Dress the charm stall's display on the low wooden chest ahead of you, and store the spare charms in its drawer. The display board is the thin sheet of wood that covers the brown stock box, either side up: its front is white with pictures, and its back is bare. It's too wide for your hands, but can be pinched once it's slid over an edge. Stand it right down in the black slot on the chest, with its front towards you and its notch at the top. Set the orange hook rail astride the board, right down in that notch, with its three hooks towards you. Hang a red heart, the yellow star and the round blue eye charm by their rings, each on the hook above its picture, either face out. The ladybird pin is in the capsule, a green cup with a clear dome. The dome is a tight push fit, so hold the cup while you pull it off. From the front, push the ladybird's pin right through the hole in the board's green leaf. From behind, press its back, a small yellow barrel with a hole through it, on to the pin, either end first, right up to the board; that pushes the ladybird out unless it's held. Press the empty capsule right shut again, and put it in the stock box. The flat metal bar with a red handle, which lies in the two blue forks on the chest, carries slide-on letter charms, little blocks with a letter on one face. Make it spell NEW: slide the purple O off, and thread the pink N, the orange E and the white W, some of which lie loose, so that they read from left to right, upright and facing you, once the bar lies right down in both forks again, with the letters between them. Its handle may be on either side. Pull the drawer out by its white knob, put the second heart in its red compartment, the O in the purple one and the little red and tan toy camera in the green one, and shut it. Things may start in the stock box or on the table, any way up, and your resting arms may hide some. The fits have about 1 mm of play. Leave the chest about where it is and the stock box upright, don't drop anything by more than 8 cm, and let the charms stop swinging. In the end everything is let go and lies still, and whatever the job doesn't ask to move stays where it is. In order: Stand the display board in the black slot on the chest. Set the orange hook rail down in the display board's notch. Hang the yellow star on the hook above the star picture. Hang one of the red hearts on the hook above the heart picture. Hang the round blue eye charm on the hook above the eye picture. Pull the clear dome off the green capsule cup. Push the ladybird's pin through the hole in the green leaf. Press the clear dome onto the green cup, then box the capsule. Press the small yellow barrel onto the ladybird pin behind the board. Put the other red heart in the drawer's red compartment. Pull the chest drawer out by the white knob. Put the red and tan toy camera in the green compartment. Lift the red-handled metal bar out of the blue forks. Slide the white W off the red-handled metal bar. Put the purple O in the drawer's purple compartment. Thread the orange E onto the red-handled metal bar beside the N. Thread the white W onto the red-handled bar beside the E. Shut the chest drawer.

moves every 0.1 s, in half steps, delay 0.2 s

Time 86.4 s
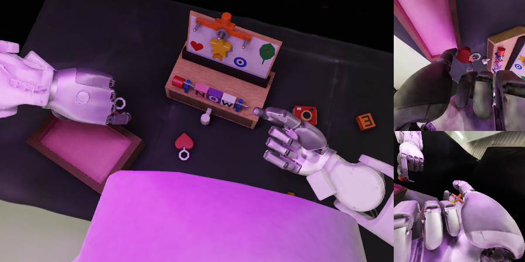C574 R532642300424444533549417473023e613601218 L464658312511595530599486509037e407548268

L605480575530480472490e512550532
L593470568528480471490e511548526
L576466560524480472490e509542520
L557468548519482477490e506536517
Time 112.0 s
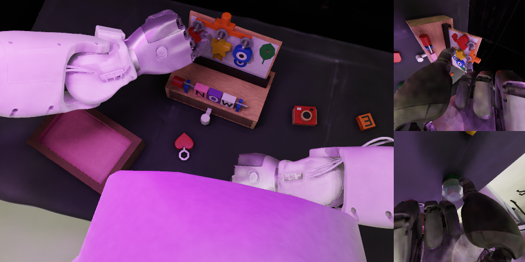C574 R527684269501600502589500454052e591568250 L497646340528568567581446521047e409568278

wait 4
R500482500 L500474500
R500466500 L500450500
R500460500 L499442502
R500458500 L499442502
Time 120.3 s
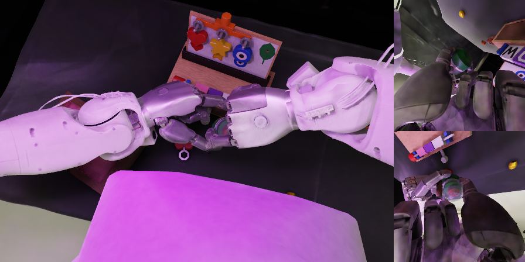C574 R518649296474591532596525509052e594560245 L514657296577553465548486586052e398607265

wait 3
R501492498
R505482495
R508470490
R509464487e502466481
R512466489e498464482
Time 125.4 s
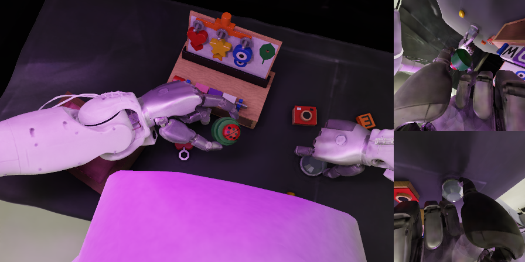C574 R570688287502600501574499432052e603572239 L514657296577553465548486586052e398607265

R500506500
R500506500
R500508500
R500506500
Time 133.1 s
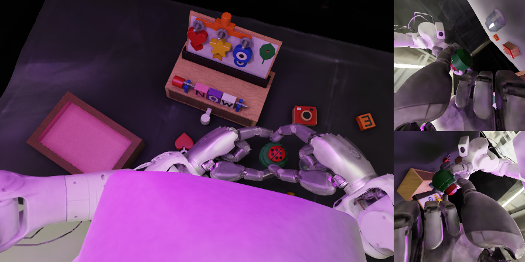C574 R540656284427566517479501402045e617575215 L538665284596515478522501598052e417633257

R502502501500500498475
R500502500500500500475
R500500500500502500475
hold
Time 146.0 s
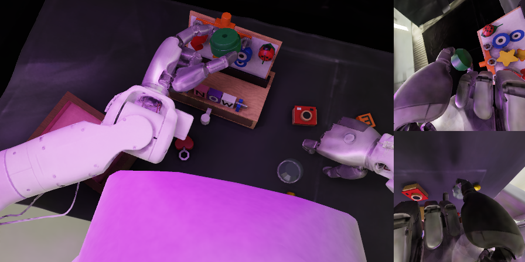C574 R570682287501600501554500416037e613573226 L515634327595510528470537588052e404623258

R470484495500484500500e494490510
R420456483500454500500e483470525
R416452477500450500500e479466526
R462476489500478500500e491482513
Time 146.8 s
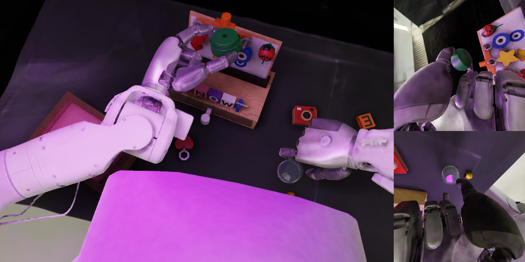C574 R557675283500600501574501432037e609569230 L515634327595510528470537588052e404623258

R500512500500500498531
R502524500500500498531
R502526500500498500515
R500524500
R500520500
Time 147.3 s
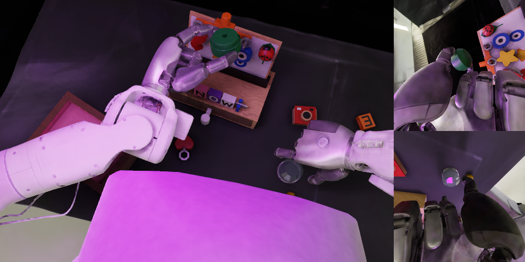C574 R557678283501600501574500433067e609570231 L515634327595510528470537588052e404623258

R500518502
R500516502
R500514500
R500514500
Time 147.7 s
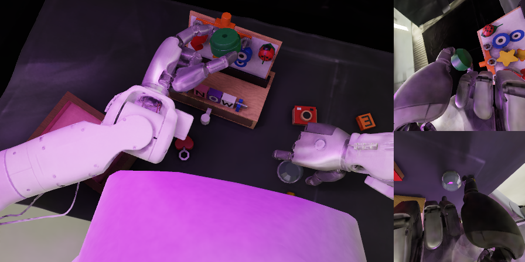C574 R557683283501600501574500433067e608573233 L515634327595510528470537588052e404623258

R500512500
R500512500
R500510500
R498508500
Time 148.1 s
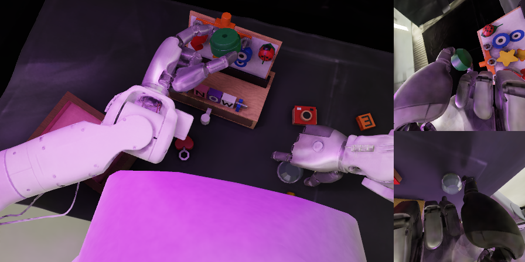C574 R557685283501600501574500433067e607574234 L515634327595510528470537588052e404623258

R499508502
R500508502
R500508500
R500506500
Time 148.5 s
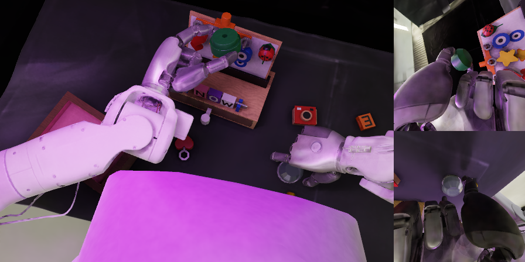C574 R557687283501600501574500433067e607575235 L515634327595510528470537588052e404623258

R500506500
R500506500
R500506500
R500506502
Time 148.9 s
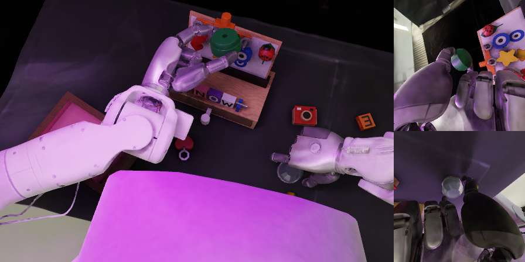C574 R557688283501600501574500433067e607576236 L515634327595510528470537588052e404623258

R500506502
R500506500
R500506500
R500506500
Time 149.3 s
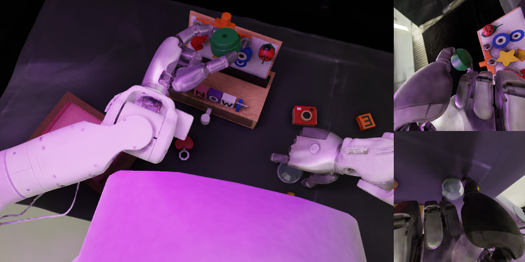C574 R557690283501600501574500433067e606577236 L515634327595510528470537588052e404623258

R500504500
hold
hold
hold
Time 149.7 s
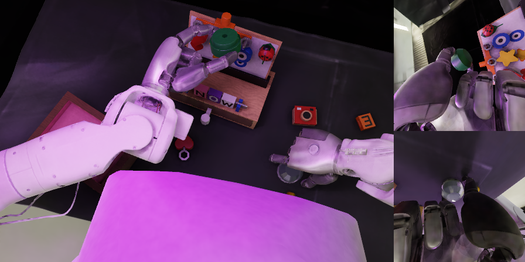C574 R557691283501600501574500433067e606578237 L515634327595510528470537588052e404623258

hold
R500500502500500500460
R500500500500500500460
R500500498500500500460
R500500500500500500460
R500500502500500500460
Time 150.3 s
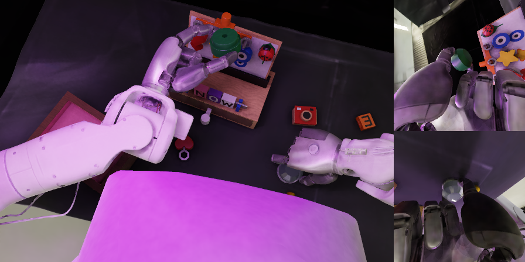C574 R557691283501600501574500433052e606578237 L515634327595510528470537588052e404623258

hold
hold
hold
hold
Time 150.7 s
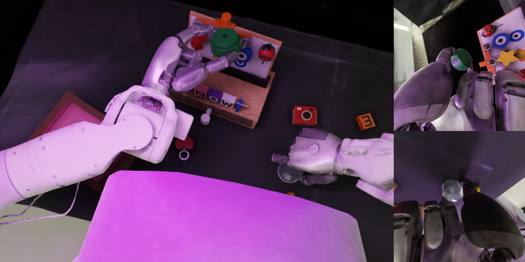C574 R557691283501600501574500433052e606577236 L515634327595510528470537588052e404623258

R500466500
R500430500
R501452504
R500488502
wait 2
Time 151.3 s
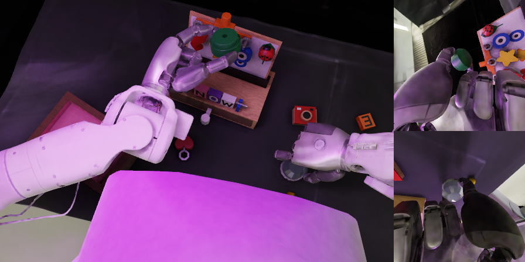C574 R557682283501600501574500433052e608572233 L515634327595510528470537588052e404623258

hold
R496482501505498503490e507494488
R478434503516492515490e524482455
R458380504531482527490e538476421
R448354498541476531490e540480404
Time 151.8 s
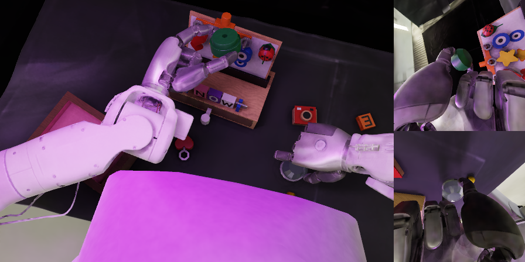C574 R556678283498600504575504434052e610571230 L515634327595510528470537588052e404623258

R451364493539478525490e534492409
R468406494529484516490e520500438
R487462497512494505490e506500476
R498494500
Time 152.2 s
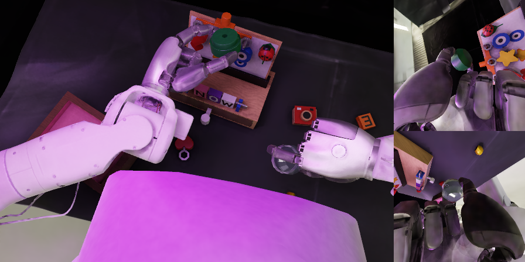C574 R545649282475592530581537454052e617568213 L515634327595510528470537588052e404623258

hold
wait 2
L513508493505506505490e503500503
L542528471518524516490e512496516
L570554442534546529490e519490528
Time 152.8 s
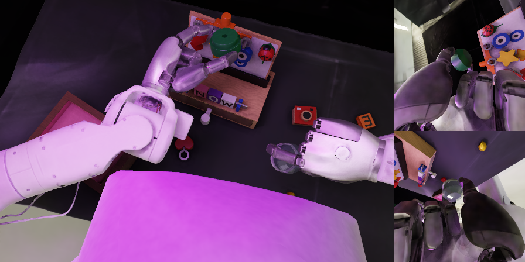C574 R544648282475592530581537455052e617568211 L516635327596512526471536589052e405623259

L577582417540562536490e523484536
L564598406536566539490e525482537
L537594417529558534490e522482532
L514560447518538522490e513488519
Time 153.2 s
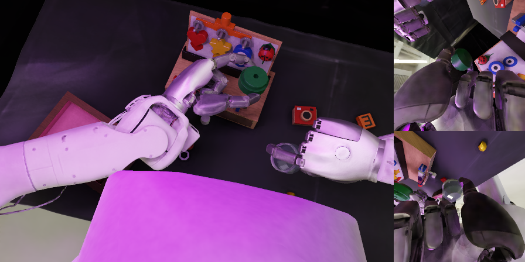C574 R544648282475592530581537455052e617568211 L530652310594534491507507599052e408621264

L504524481506514509490e506496507
L501504498
hold
hold
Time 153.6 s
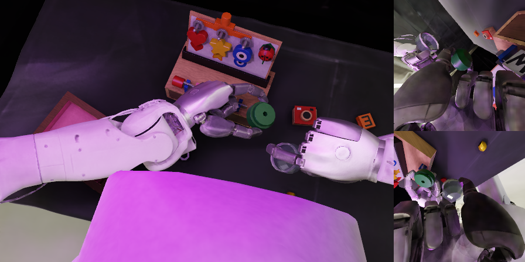C574 R544648282475592530581537455052e617568211 L532660303587544479523501597052e411619268

hold
L519500460511520502490e509496510
L542510387526556504490e525486527
L536516376528562504490e529484528
L513508443513528501490e514492513
L502502489
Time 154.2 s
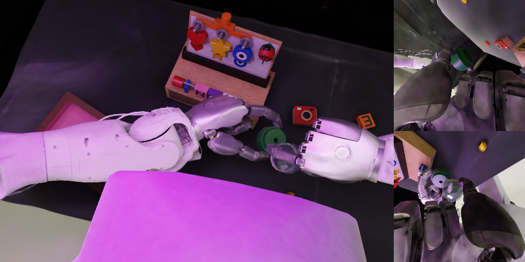C574 R544648282475592530581537455052e617568211 L537662286577550460552489585052e414617270

hold
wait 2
R498506500
R499514502502500501490
R499516502
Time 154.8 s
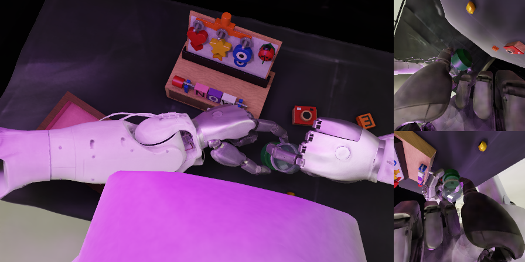C574 R544648282475592530581537454052e617568211 L538662284576551459553488584052e415617271

R496514501502500500490
R498506500
R498506500
R499508502
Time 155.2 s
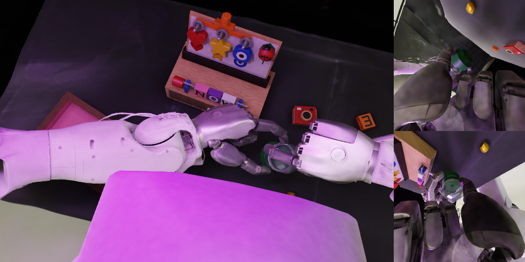C574 R544651283474591532581538455052e617569213 L538662284576551459553488584052e415617271

R499510502
R499508502
R499508502
R499508502
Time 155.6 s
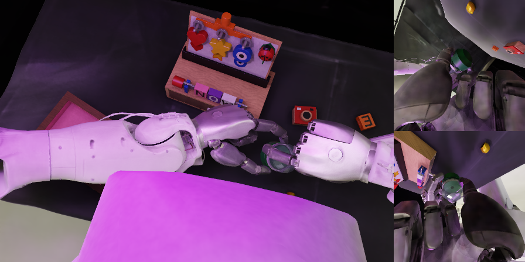C574 R544653283474591532581538455052e616569214 L538662284576551459553488584052e415617271

R498506500
R498506500e495492512
R499508502e493490514
R499506502
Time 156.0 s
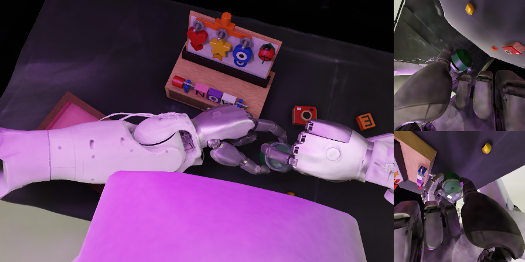C574 R543654284474591532581539455052e616569216 L537662284576551459553488584052e415616271

R498508500
R498508500
R499508502 L502496500
R500508502 L503494497
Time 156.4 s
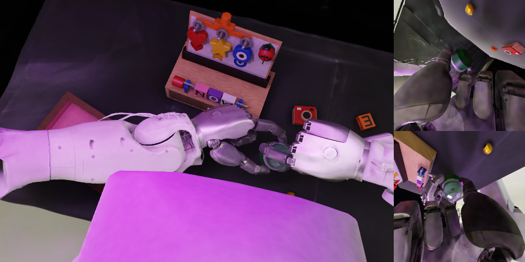C574 R543655284474591532581539455052e615568218 L537663285576551459553489584052e415616271

R500508500 L503494497
R500500500 L505492497
R500500500 L505490495
L505492495
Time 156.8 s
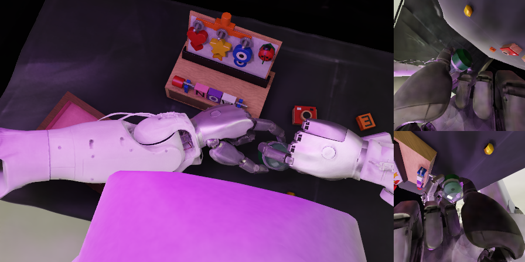C574 R542655285474591532581539455052e615569219 L537664285575552460552489584052e415616271

L505492495
L505492495
R500502500500500500517 L505492495
R500502500500500500517 L505492495
R500502498500500500514 L505492495
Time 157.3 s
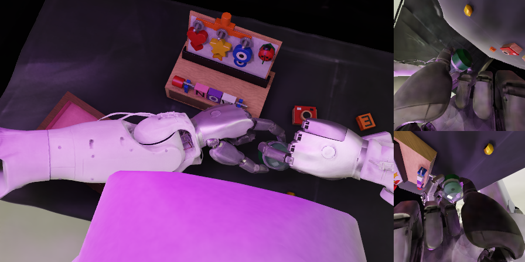C574 R542655285474591532581539455052e615568219 L537663285575552460552489584052e415616271

hold
hold
hold
hold
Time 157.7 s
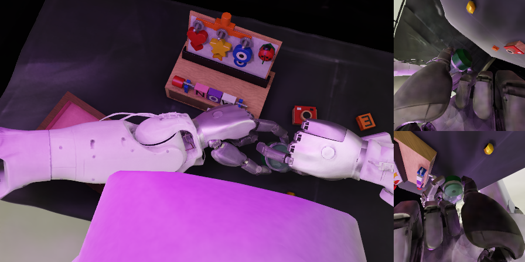C574 R542656285474591532581539455064e615568217 L538662284576551459553488584052e415617271

R510468489
R520436479
R512458489
R503488497
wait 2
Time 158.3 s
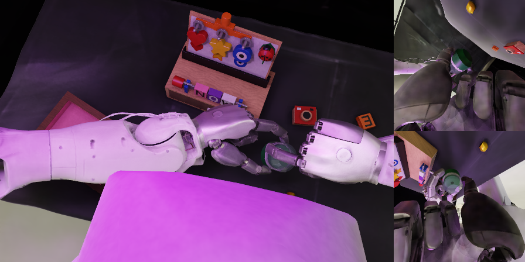C574 R545648282474591532581539455064e617567211 L538662284576551459553488584052e415616271

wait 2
L485506499504502507490e490490502
L448526498516506523490e468462504
L398544504530506540490e441432502
L353548515540502554490e419408489
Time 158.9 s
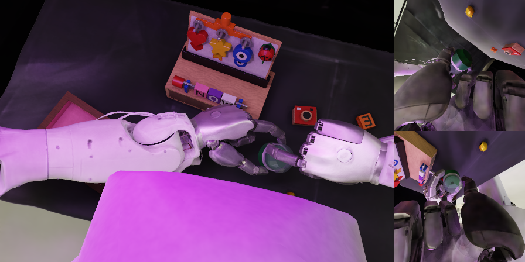C574 R545648282474591532581539455064e617567210 L533665284570559460556488582052e410611271

L324538522545498557490e408400469
L321518525543492551490e408406444
L338496521541484543490e415420428
L374478516536482530490e432442424
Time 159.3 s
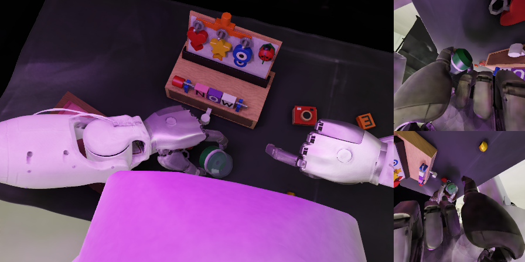C574 R545648282474591532581539455064e617567210 L502673286543588481561487578052e396596267

L416472508527484518490e450464432
L456480505516490508490e473484457
L484492502507496502490e490494484
hold
